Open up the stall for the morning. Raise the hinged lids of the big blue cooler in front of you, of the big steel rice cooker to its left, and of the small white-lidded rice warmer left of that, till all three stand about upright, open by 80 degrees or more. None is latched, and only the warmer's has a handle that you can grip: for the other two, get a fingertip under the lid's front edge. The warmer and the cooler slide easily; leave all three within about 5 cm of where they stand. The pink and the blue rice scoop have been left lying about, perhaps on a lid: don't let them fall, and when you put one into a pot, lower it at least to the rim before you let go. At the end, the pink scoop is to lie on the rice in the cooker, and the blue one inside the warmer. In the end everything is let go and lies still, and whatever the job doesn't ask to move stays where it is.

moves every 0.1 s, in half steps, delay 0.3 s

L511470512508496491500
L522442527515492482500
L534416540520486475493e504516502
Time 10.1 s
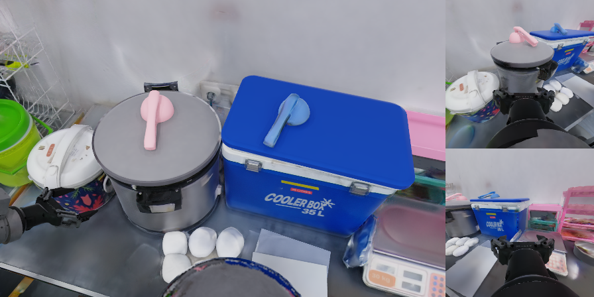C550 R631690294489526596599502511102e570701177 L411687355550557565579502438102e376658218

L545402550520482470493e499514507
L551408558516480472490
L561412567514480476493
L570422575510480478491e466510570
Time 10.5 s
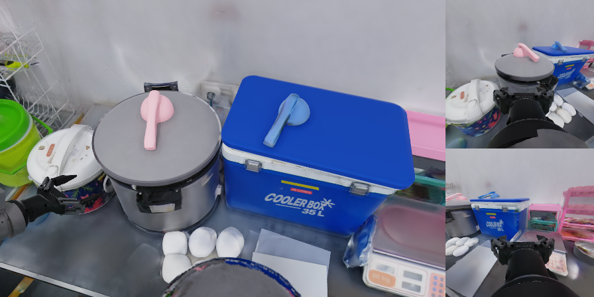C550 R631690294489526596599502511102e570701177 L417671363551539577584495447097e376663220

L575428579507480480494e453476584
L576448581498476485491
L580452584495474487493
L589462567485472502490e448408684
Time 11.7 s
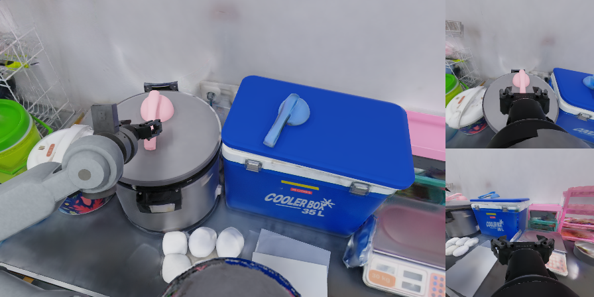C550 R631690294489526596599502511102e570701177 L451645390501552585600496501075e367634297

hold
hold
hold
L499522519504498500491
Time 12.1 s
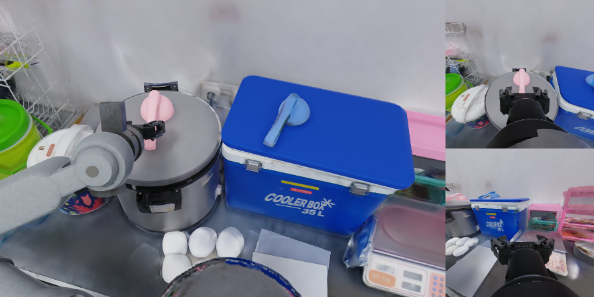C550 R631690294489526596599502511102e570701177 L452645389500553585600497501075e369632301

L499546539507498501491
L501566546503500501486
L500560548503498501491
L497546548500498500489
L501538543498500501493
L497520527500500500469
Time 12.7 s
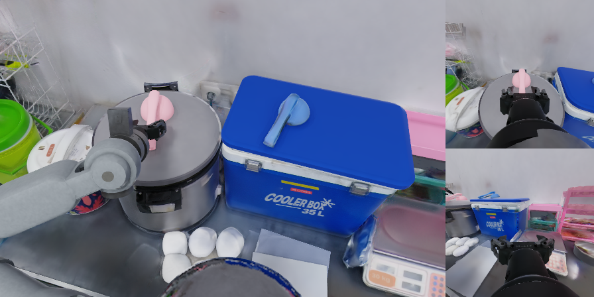C550 R631690294489526596599502511102e570701177 L452653399499547588600497503061e369633301

L500512509497500499472
L499504503500500500460
L500502500500500500468
L502504499498500501477
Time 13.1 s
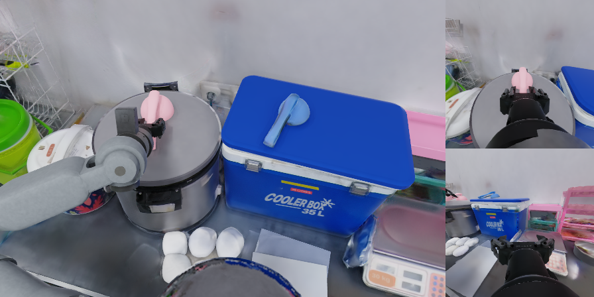C550 R631690294489526596599502511102e570701177 L452657404500548588600497502032e369633302

L502504499498500501477
L500502500500500500477
hold
hold
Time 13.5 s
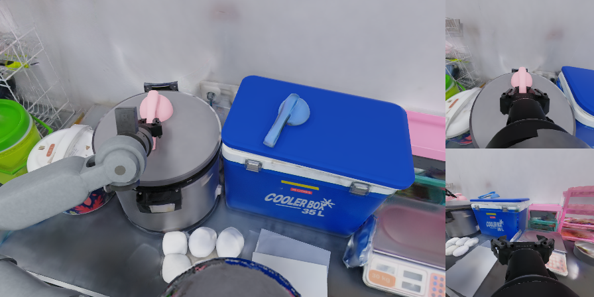C550 R631690294489526596599502511102e570701177 L452657405499548588600497502024e369633302

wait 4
L500470500
L500438500
L538426515503508501490
L574440525503518501490
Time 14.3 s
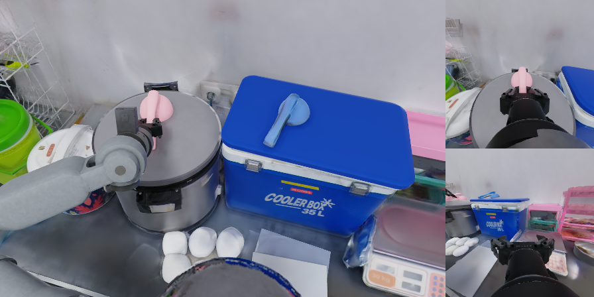C550 R631690294489526596599502511102e570701177 L452657404499549587600497502024e370632304

L605466530502526499490
L615476536502526499490
L622486537501528502490
L622486537501528502490
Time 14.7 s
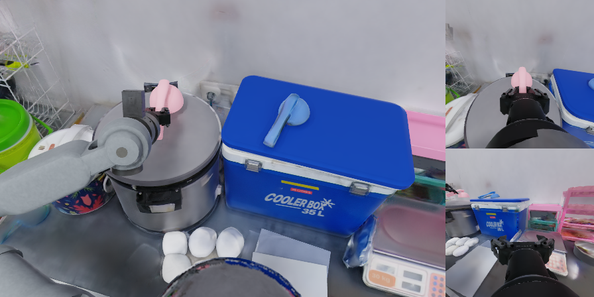C550 R631690294489526596599502511102e570701177 L465647408509548587600497491024e375627311

L619488536500526500490e554460550
L619488536502526499490e557460548
L617486537503526501490
L619486536503526501490
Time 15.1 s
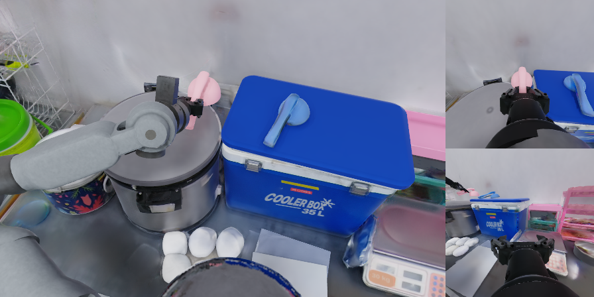C550 R631690294489526596599502511102e570701177 L492646414527549583595498470024e386622323

L617490532500526500490
L616492533500526500490
L571516524502514499490e543480524
L526544513e516492507
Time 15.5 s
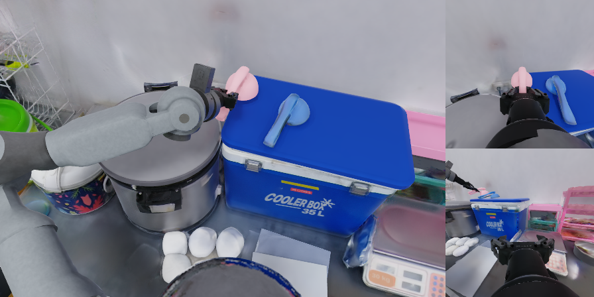C550 R631690294489526596599502511102e570701177 L517645419543548576587499451024e397616331

L501548506
L508536498
L505516497
L503504498
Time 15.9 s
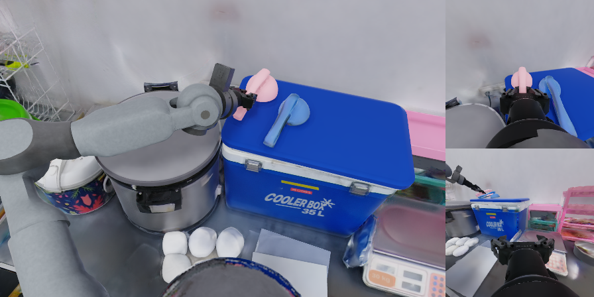C550 R631690294489526596599502511102e570701177 L525651423547548574585499447024e404615336

L501500497500502500529
L501500497500502500529
L500500500501502502525
L502498499501500502508
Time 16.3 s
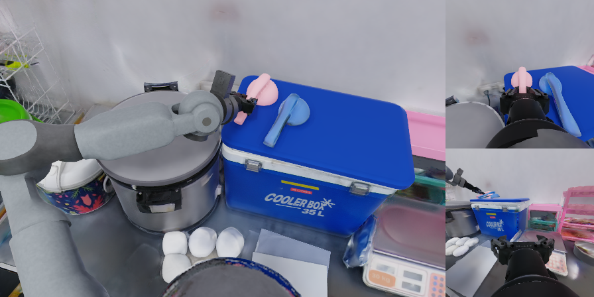C550 R631690294489526596599502511102e570701177 L526653423548547574584498446026e404616336

hold
L502498499
hold
hold
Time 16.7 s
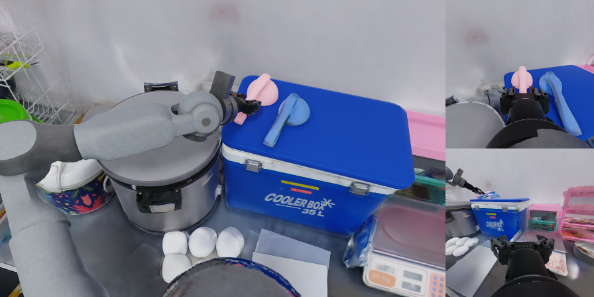C550 R631690294489526596599502511102e570701177 L526654423548548574584499446051e403616336

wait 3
R489492520503498489500 L488474479
R475482542507494475500 L475450459
R456468569511490462500e506504506 L450440444502504496500
R448462582513490454500e510506510 L434450436503508494500
R436458589514488448500 L410480439508510491489
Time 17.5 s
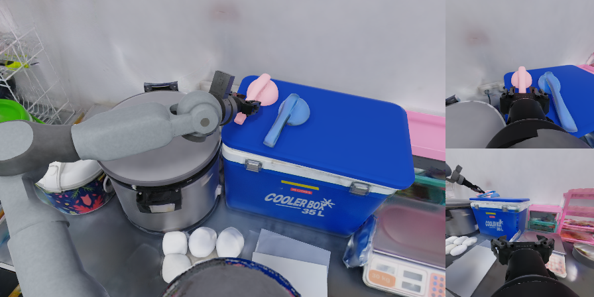C550 R629688297489525596599493513102e570702178 L523649419548548574584499446051e399616332

R434454590516486447500 L399500440512514489489e381558388
R431452590514486448500 L390524440509514488485e387572371
R431454590514488448500 L392526439512512489490
R430452588516488447500 L392528439512510489486
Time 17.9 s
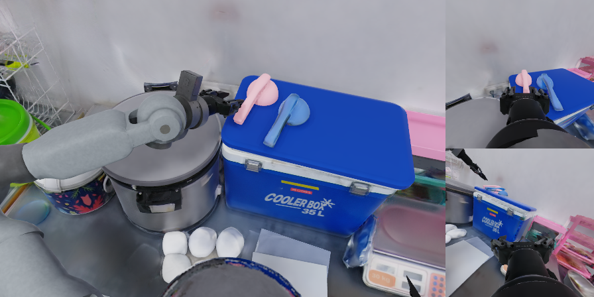C550 R620681314492520598589458516102e573704181 L506642408556540573580497440043e381623316

R429452586516486447500 L394528438510510490490
R429452582517486449500 L395528440508508491487
R430452579517486449500 L395526440507504489491
R429454577517488449500 L394524438508504491487
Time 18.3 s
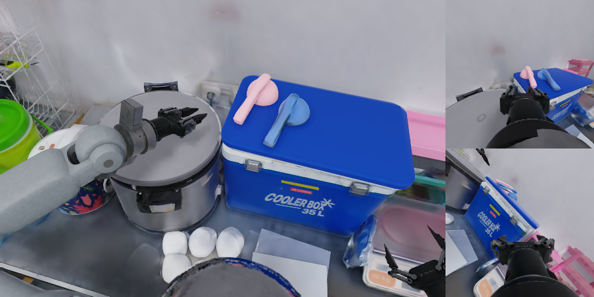C550 R609673332491513599565426516102e581706188 L483646396565528571574497433027e365639287

R429452577517488449500 L394522438508504491491
R426454572515490450500 L390518440510502490490
R428456568515492450500 L389518441511500491494e533522364
R437462552512494461500 L388526440509500492491e539512374
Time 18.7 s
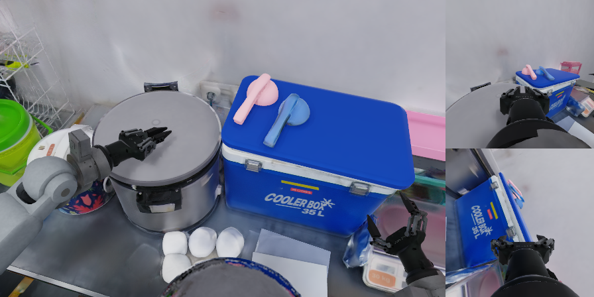C550 R597664348488506599532406509102e593706197 L462650383570518569571497430013e363654256

R452470537509498472500 L389532439509500495495
R473482518505500485500 L392546444509498495500
R487492505 L398558445509498492500
L418588466507498492500
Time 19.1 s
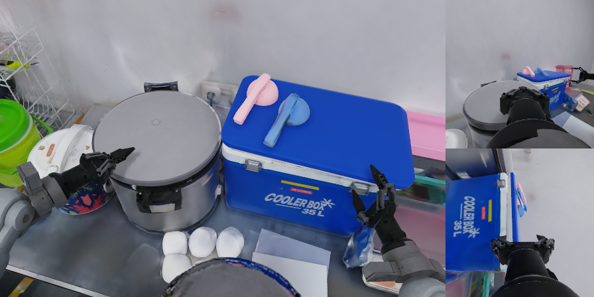C550 R587657359487501599503400501102e604704207 L441654370572508569569500428000e370660231

L435610486503498494500
L469600506499502494500
L489586520
L502546515
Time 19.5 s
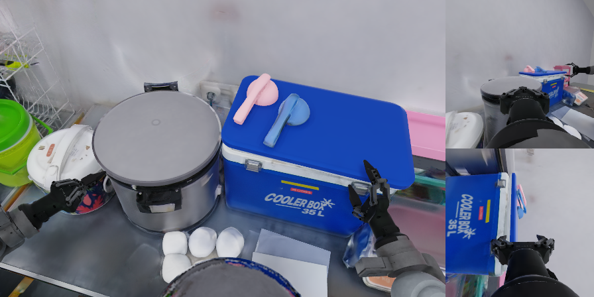C550 R585656360486500599501400501102e605703210 L426669362573500568568502427000e376664221

L496518505
L497500502
hold
hold
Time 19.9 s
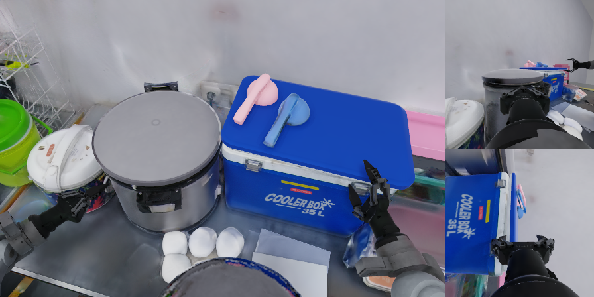C550 R585656360486500599501400500102e606703210 L424680364573500568568500427000e376666223

hold
R499502503
R499504507
R499506510500498500500
R500506509
R499506507 L501502502
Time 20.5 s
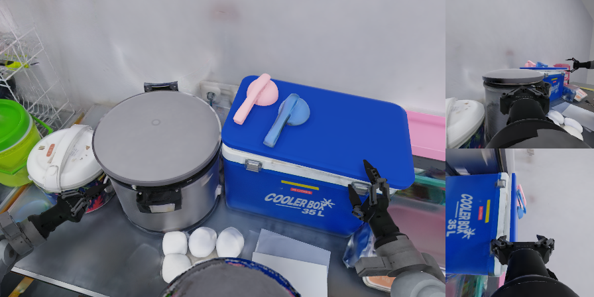C550 R585656360486500599501400500102e606703210 L424680364573500568568500427000e376666223

R499506507 L502502503
R500506509 L504502502
R499506510 L504504502
R499504507 L505504502
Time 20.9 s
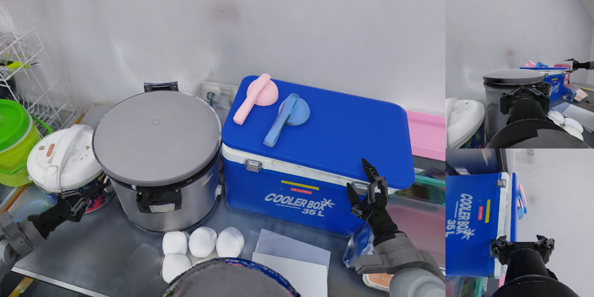C550 R584657362486500599501400500102e606703211 L424680364573500568568500427000e376666223

R499502507 L506504503
R500502509 L509504504
R501502511 L510504506
R501502511 L512502505
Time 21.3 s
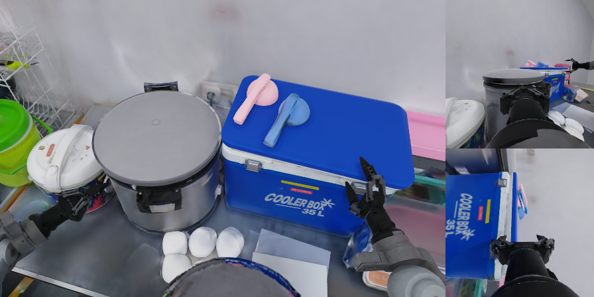C550 R584658363485500599500400500102e607704213 L425680365573500569569500427000e375667224

R499502507 L508502502
R499502507 L508502502
R500502509 L507502505
R501502511 L510500506
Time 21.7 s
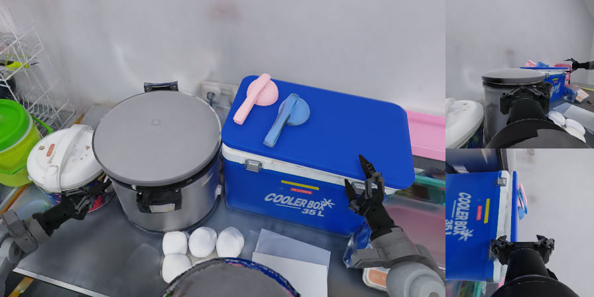C550 R584657365485500599500400500102e607704215 L426681366573500569569500427000e375667225

R500504512 L510502506
R499504510 L510502506
R499504510 L509502504
R500502512 L510502506
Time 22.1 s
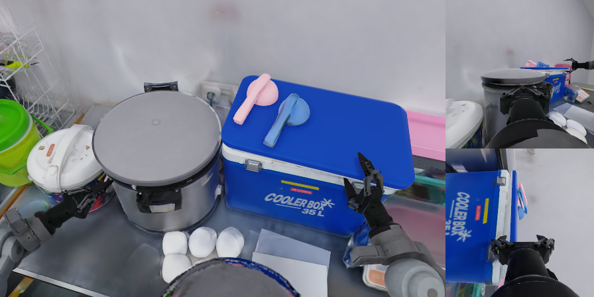C550 R584657367485500599500400500102e607704217 L427681367573500569569500427000e375667226

R501502511 L510502506
R501502506 L509502504
L508502502
L509502504
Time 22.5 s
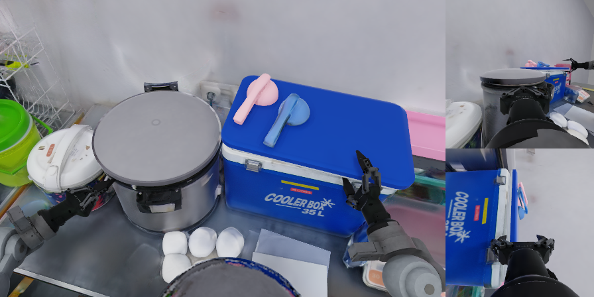C550 R583658369485500599500400500102e608704218 L429681369573500569569500427000e374667227

L509502504
L508502502
L506502503
L507502505
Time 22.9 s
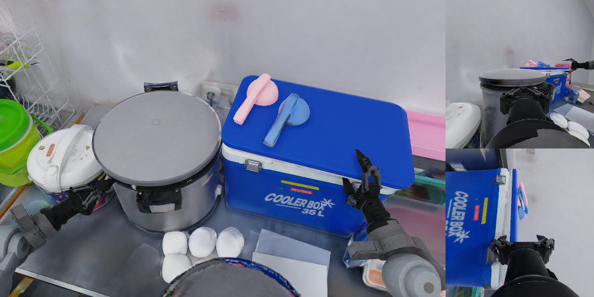C550 R583658369485500599501400500102e608704219 L430681369573500569569500427000e374667228

L509502504
L500500500
hold
L499500498
L498500497
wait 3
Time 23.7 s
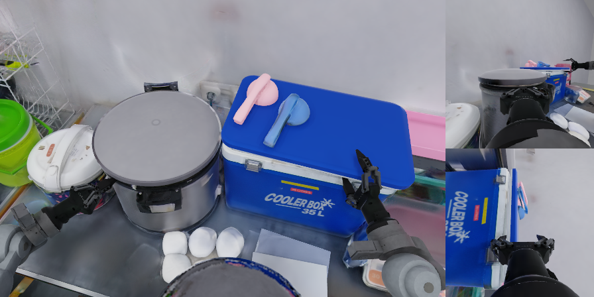C550 R584658369485500599501400500102e608704219 L430680370573500568568500427000e374668228

L501482497502498499500
L503460498
L510424513502494496500
L513386527508492493500
L518368540511490496500
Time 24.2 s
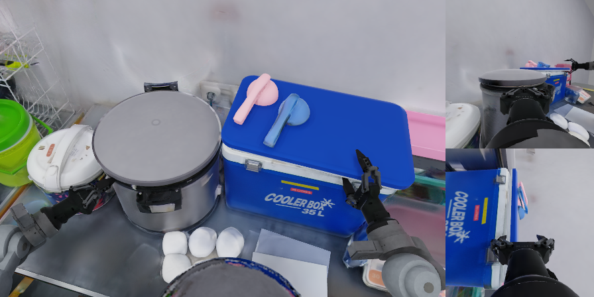C550 R584658369485500599501400500102e608704219 L430679369572501569569499428000e374667228

L520370548511490496500
L515366547513490495500
L509368543512490498500
L503370549512490498500
